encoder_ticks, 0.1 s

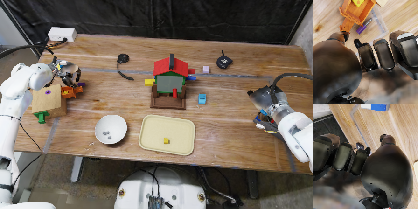R joints -106 -68 40 -148 -55 -12 42, 438 -325 239, 28 -22 -93, -96 -15 -26, 36, tips 3 -135 244, 3 -180 245, 13 -139 144, 30 -147 140, 45 -146 122. L joints 39 49 8 -82 49 -18 -42, 620 411 96, 0 0 -100, 99 15 0, 15, tips -36 146 235, -38 170 235, -17 145 149, 0 151 138, 18 158 128. Camera 38 19 900, 52 2 -86, 4 -100 0
845,1269,2498,364,1424,1916,2527,36,3,-135,244,3,-180,245,13,-139,144,30,-147,140,45,-146,122,2487,2605,2143,1119,2600,1849,1565,15,-36,146,235,-38,170,235,-17,145,149,0,151,138,18,158,128

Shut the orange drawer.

845,1269,2498,364,1424,1916,2527,36,3,-135,244,3,-180,244,13,-139,144,30,-147,139,45,-146,122,2501,2554,2164,1064,2644,1952,1544,7,-35,149,234,-37,167,234,-17,145,149,0,151,138,18,158,128
